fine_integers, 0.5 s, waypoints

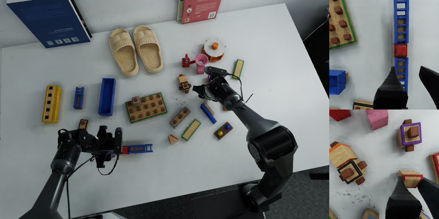R 414 -238 37, 21 -13 -97, -46 -89 2, 31. L 259 179 84, -4 -26 -96, -98 18 -1, 47. Camera 118 13 930, 29 -6 -96, -19 -98 0
41408,-23778,3734,29549,-7088,3664,3069,25901,17882,8430,18713,-22515,2580,4671

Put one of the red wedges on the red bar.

41666,-23615,5786,29659,-7189,3842,1778,25905,17869,8428,18709,-22517,2581,4746
